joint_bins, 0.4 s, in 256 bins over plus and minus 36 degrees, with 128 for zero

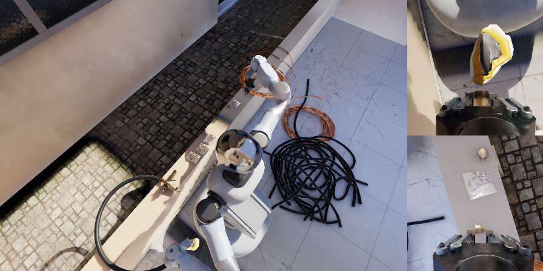R joints -139 -6 94 47 16 23 -80, 316 -743 65, 3 12 -99, 96 -29 0, 16. L joints 147 -58 -79 -132 40 -16 59, 20 438 -52, 1 1 -100, -98 20 0, 26. Camera -61 317 1385, 28 -37 -89, -80 -61 0

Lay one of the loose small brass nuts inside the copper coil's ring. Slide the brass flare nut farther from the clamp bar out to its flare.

128 128 128 128 128 128 128 0 128 127 130 126 130 129 128 0
